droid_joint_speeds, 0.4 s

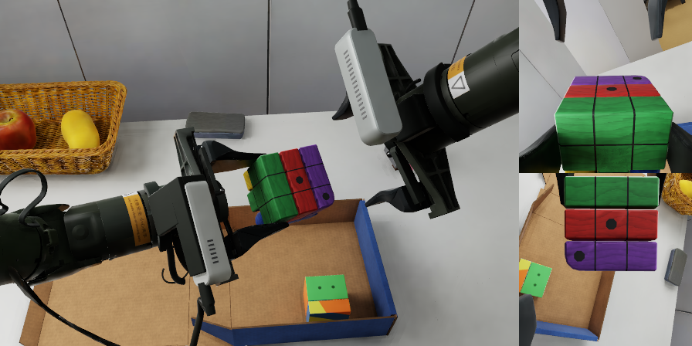R joints 36 73 -63 15 52 -84, 241 -73 303, 29 52 -81, 84 27 47, 91. L joints -30 81 -28 54 -53 -4, 237 16 258, 37 -92 -16, -84 -26 -48, 71. Camera -85 41 652, 66 -3 -75, -5 -100 0

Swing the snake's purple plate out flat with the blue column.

[0.01, 0.00, 0.01, -0.01, -0.01, 0.01, 0.08, 0.00, 0.00, 0.00, 0.01, 0.00, 0.00, 0.45]
